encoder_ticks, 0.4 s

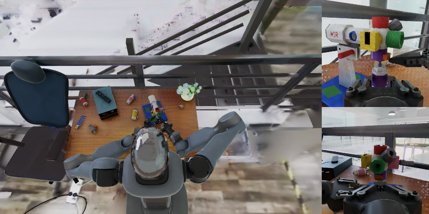R joints -160 -46 69 124 54 35 65, 433 -36 125, 84 49 -21, 51 -86 0, 0. L joints 42 -42 34 -113 -43 1 -19, 455 -23 78, 73 -63 -26, -65 -76 3, 34. Camera -157 -35 1370, 48 -1 -88, -2 -100 0
230,1519,2828,3459,2662,2443,2786,0,2528,1573,2436,757,1564,2056,1827,34

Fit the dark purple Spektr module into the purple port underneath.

230,1519,2828,3459,2662,2443,2786,0,2525,1579,2431,743,1556,2067,1822,0
